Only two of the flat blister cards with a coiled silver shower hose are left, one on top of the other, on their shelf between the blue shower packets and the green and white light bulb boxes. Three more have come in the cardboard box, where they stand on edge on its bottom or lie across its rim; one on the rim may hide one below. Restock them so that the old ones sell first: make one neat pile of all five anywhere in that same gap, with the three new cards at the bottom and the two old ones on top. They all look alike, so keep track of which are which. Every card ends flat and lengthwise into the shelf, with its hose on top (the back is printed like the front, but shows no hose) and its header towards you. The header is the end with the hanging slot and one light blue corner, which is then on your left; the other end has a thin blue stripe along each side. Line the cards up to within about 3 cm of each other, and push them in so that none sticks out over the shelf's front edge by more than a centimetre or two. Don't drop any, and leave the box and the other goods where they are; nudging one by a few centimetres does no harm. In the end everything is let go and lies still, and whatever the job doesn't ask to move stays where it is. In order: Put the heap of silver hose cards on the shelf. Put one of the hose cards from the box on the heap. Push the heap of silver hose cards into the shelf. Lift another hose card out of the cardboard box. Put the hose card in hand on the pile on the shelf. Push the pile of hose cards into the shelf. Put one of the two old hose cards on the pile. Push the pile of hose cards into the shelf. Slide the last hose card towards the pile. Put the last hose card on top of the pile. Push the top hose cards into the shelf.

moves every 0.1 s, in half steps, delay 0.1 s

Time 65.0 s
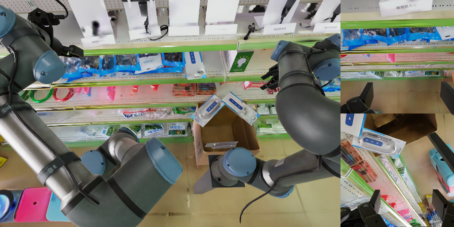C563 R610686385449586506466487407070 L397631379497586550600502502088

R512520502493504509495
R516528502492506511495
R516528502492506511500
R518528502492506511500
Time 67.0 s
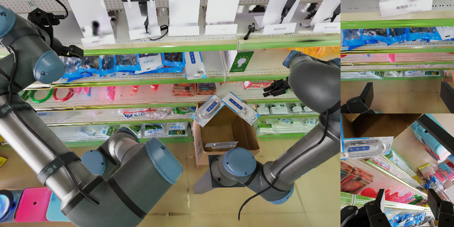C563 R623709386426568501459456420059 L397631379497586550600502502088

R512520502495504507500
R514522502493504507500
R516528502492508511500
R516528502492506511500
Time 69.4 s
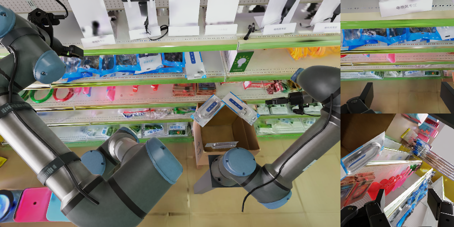C563 R638735387408539506465425444059 L397631379497586550600502502088

R516528502493506509500
R514528502492506511500
R514530502493506509500
R512526502493506509500
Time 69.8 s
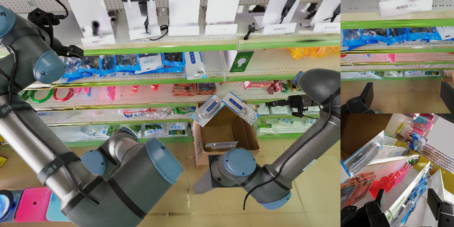C563 R641740387406534507468421449059 L397631379497586550600502502088

R514524500493506507500
R514524500493506509500
R516528500493506509500
R516530502492506511500
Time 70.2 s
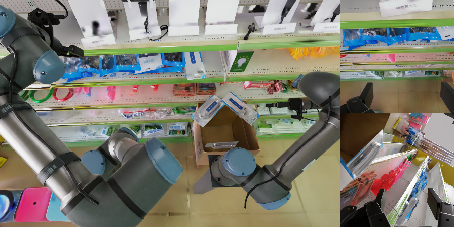C563 R644746388405528510471416454059 L397631379497586550600502502088

R516530502492508511500
R516530502492508511500
R512524500495506507500
R512524500493504507500
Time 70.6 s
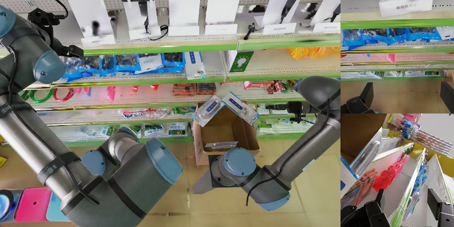C563 R647751388403522513474412459059 L397631379497586550600502502088

R514526500493506509500
R516530502492508511500
R516528502493508509500
R516528502493506509500
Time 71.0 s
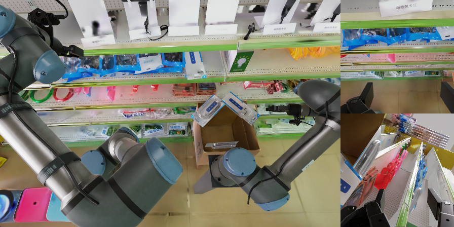C563 R649755388403518515477410463059 L397631379497586550600502502088

R516528500493506509500
R514526500495506509500
R512524502493506509500
R514526502493506509500
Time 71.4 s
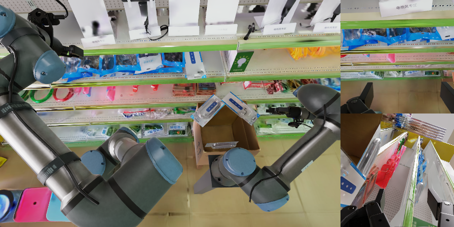C563 R653760388403513519482407469059 L397631379497586550600502502088

R516530502493506509500
R516530500493508509500
R516530502493508509500
R516528502493508509500
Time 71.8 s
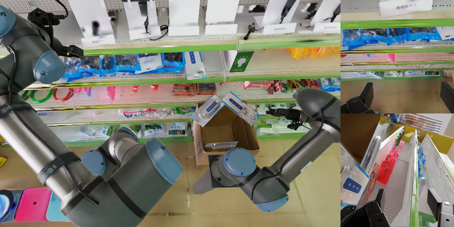C563 R655765388403508523486405474059 L397631379497586550600502502088

R514526502493506509500
R514526500493506509500
R514528500493506509500
R516530502493508509500
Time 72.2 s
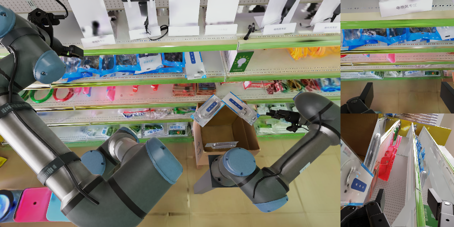C563 R658769389404504526490403478059 L397631379497586550600502502088

R516530502493508509500
R516528502493508509500
R516530500493506509500
R512526500493506507500
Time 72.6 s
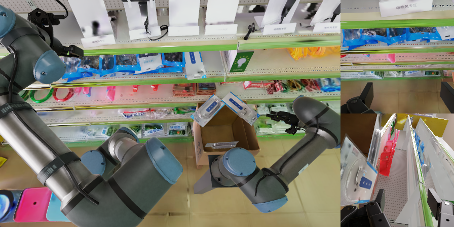C563 R661774389405500531495402483059 L397631379497586550600502502088

R512526500493506507500
R514526502493508509500
R516530502493508509500
R514530502493508509500
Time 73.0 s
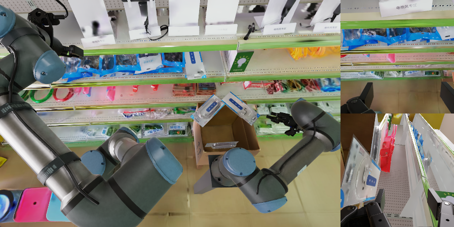C563 R664779389406496535499401488059 L397631379497586550600502502088

R514528500493506507500
R512526500493506507500
R512524500493506507500
R508518501495506505500
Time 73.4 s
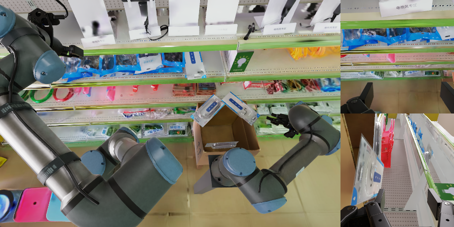C563 R666784390408494539503400492059 L397631379497586550600502502088

R508518501495504505500
R506516499495504505500
R506518499495504505500
R506514499496504503500
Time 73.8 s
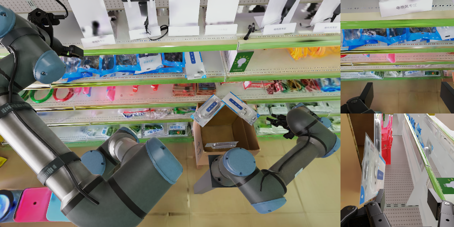C563 R668786390409492542506400494059 L397631379497586550600502502088

R506514501497504504500
R506512499497504504500
R504512499497504504500
R504510499
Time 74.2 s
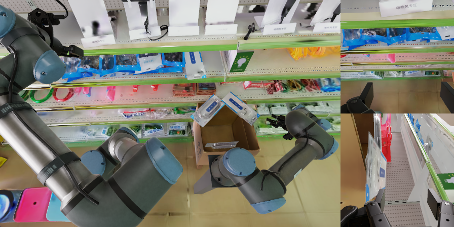C563 R669789390411491544508400496059 L397631379497586550600502502088

R502510500497502504500
R502510500
R502510500498502502500
R502508500
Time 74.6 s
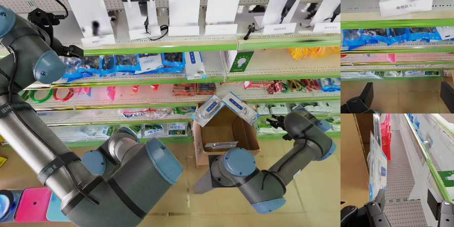C563 R670790390412490546510401497059 L397631379497586550600502502088

R502508500498502502500
R502506500
R502506498497502504500
R502506498
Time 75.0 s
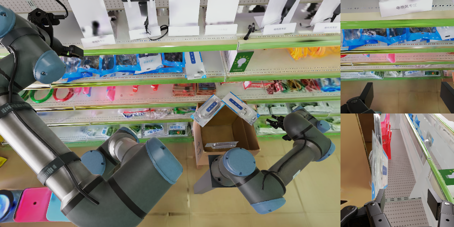C563 R670791390412490547511401498059 L397631379497586550600502502088

R502506498
R502508500498502502500
R502508500
R502508500
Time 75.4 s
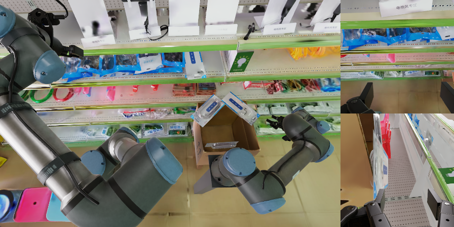C563 R671792390413489547512401499059 L397631379497586550600502502088

R502506498498502502500
R502506498
R500504500
hold
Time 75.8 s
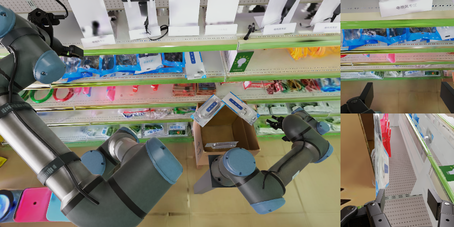C563 R671793390413489549513401500059 L397631379497586550600502502088

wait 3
R494510501
R486520502
R479528503
R479530503
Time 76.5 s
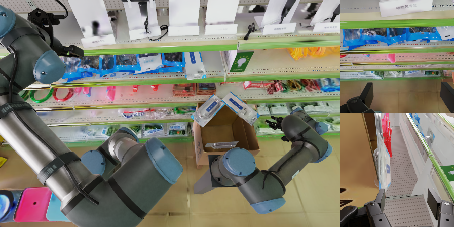C563 R670795390413489549513401500059 L397631379497586550600502502088

R481528504502500498500
R481528504
R479528503
R483524504
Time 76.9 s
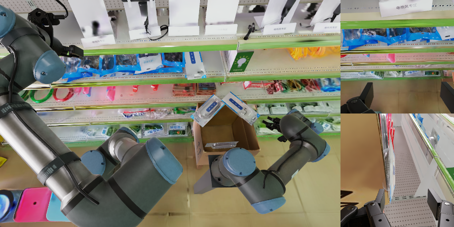C563 R667799391413489549512401499059 L397631379497586550600502502088

R479520505
R477516509
R472516510
R476512513
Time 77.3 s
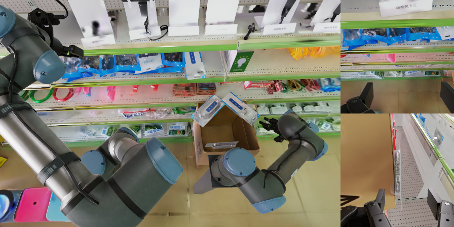C563 R662804392413489549512401499059 L397631379497586550600502502088

R476514511
R476514511502500498500
R485508508
R483500510
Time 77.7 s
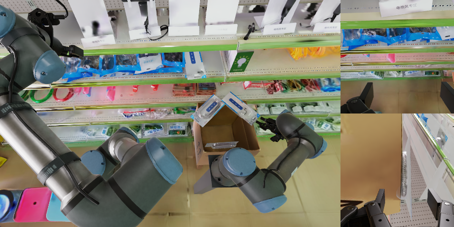C563 R658807394413489548512401499059 L397631379497586550600502502088

R480494513
R473494519
R475496519
R476496517
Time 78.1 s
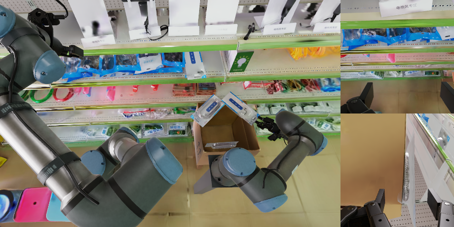C563 R653807396413489548512401499059 L397631379497586550600502502088

R478496513
R487496508500500500460
R497496504500500500460
R502496502500500500460
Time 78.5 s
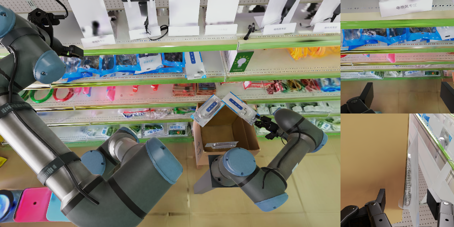C563 R650806398413489549512401499050 L397631379497586550600502502088

R502498502500500500460
R500498500500500500472
R500502500500500500478
R500502500500500500478
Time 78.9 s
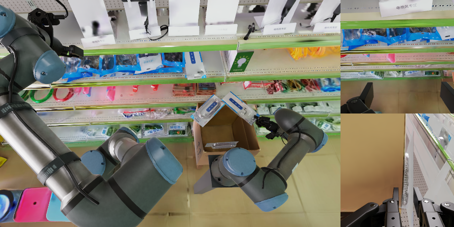C563 R650806398413489549512401499021 L397631379497586550600502502088

R500502500502500500478
hold
hold
hold
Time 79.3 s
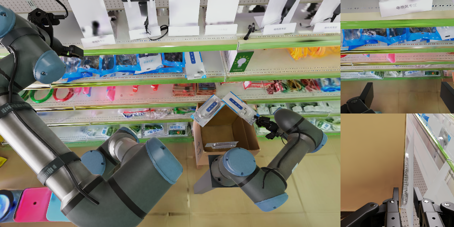C563 R650806398413489549512401498021 L397631379497586550600502502088

hold
R498490498
R499478496498498498490
R499468496
R503464496
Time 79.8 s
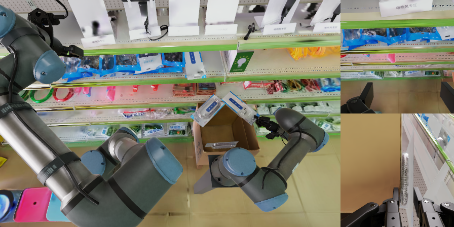C563 R650804398413489548511401499021 L397631379497586550600502502088

R503466496
R503464496
R503464496500498498490
R503472496
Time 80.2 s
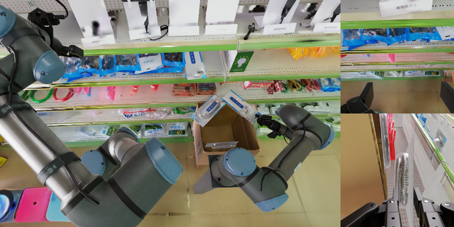C563 R650798397413490548511401499021 L397631379497586550600502502088

R503472494501492494490
R501470494501488492490
R501464492499484490490
R499466494499486490490
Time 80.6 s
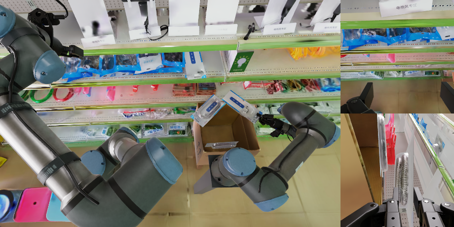C563 R650793396410493543507400499021 L397631379497586550600502502088

R499466492499486490490
R499466492500484488490
R497468492500484486490
R497468492500484486490
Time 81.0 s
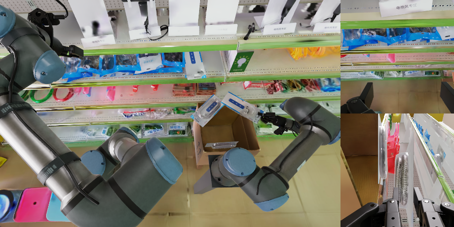C563 R650787394406500534500400500021 L397631379497586550600502502088

R497466492500484486490
R501476496499488490490
R499478496502490488490
R497476494502488488490
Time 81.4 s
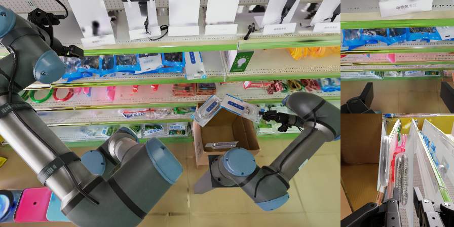C563 R649782393404508526492400500021 L397631379497586550600502502088

R497466492502484484490
R497468494502484484490
R497468494504486482490
R495468491504486482490
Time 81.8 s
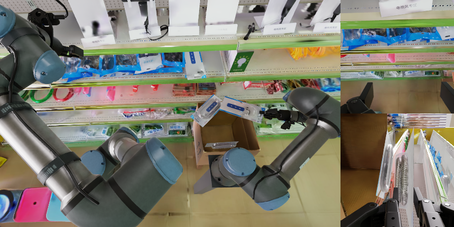C563 R648777392403516517483401497021 L397631379497586550600502502088

R497466492505486480490
R497470492504486482490
R497470492504486482490
R497470492504486482490
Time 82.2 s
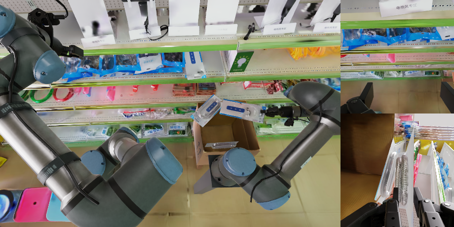C563 R647772390404527509472404493021 L397631379497586550600502502088

R497468492505486480490
R497470494504488482490
R495472491506488483490
R495470491508486483490
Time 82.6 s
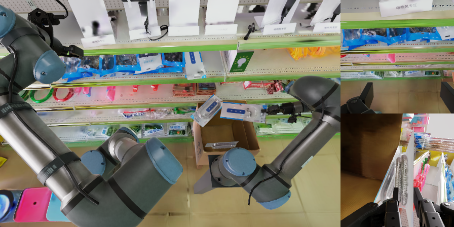C563 R647767388407538502462408487021 L397631379497586550600502502088

R497468490509486481490
R497472492506488485490
R497474492506488485490
R497472492508486483490
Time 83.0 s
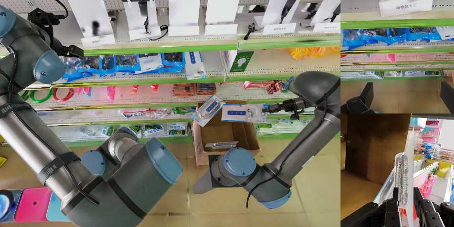C563 R646762387412547497454413480021 L397631379497586550600502502088

R497468490509486479490
R497472492508488483490
R497474492508488485490
R497474492508488483490
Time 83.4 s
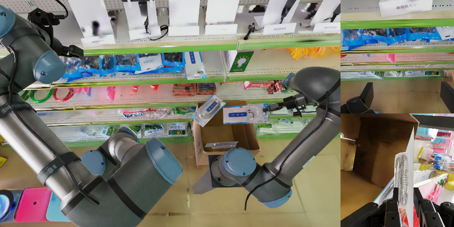C563 R645757385418557492447420471021 L397631379497586550600502502088

R496470487511486481490
R497474492508490485490
R499484496505494493490
R500494500
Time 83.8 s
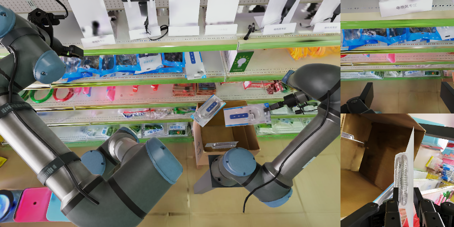C563 R644753383425565490442427463021 L397631379497586550600502502088

hold
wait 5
R499490496505494493490
R497480490508488485490
R496472487511484479490
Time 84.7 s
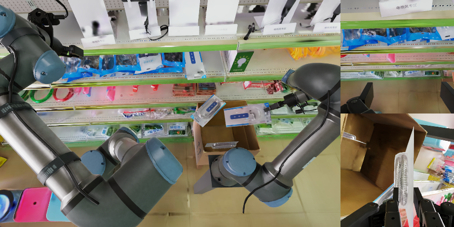C563 R644752382427568489440430460021 L397631379497586550600502502088

R497478490508490485490
R495478491510490485490
R495478489512488485490
R494472487513484482490
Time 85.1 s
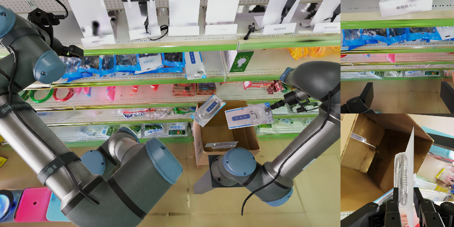C563 R643747380436576489437440452021 L397631379497586550600502502088

R497480490510488487490
R495480489510488485490
R496480487512488485490
R494472485515484482490
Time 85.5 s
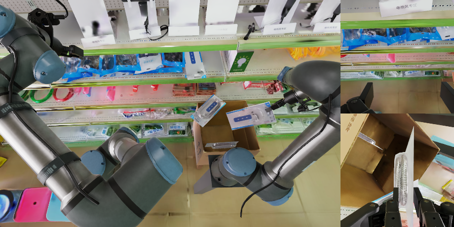C563 R642743378445583489436450442021 L397631379497586550600502502088

R497482492510490487490
R495482491510488487490
R495482489512488485490
R494474485517484482490
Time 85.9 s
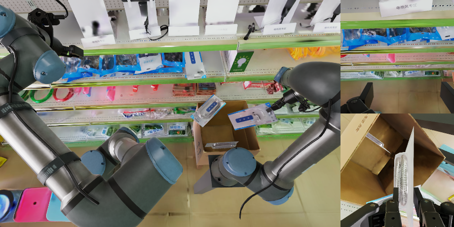C563 R642739376454588492436460434021 L397631379497586550600502502088

R494476485517484480490
R492476485517482480490
R492478485517484482490
R492476487519484482490
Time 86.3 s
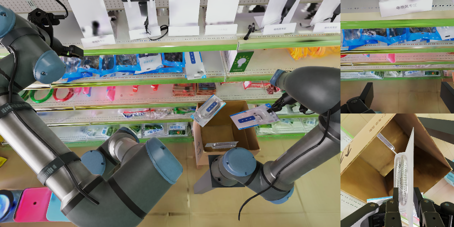C563 R640735374464593496439474425021 L397631379497586550600502502088

R492476485523484481490
R491480489520484483490
R491482489520484483490
R489480490522484483490
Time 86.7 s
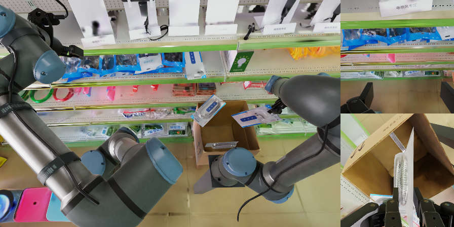C563 R639731371476597507446493416021 L397631379497586550600502502088

R491482489520488487490
R489482492524488487490
R487482494530486486490
R482474498539484483490
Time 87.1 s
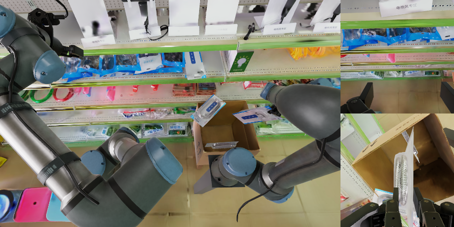C563 R637728369483597517452507412021 L397631379497586550600502502088

R482474502538484485490
R488482502525490491490
R490484503523492495490
R489480507527494496490
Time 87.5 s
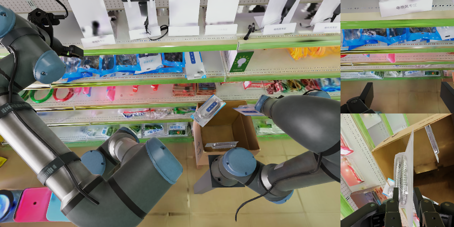C563 R634723369490592538463532413021 L397631379497586550600502502088

R487480506527492496490
R485478508527494498490
R485476508527492498490
R483476508529492498490
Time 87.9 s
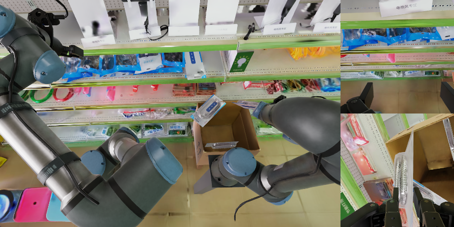C563 R631719370490584553468548418021 L397631379497586550600502502088

R485476508527492498490
R483476508524494499490
R483474508524494499490
R487482504518494498490
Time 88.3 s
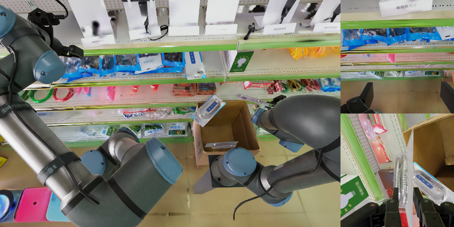C563 R629715372489575565472560425021 L397631379497586550600502502088

R487482504518494498490
R485480506520494499490
R481474508522492499490
R483478504518494500490
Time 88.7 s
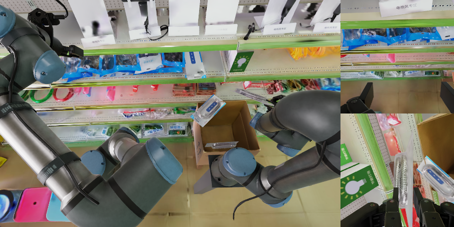C563 R626711373487566574475570433021 L397631379497586550600502502088

R483480504518492498490
R481480504520492499490
R477478505522490499490
R477480503520492501490
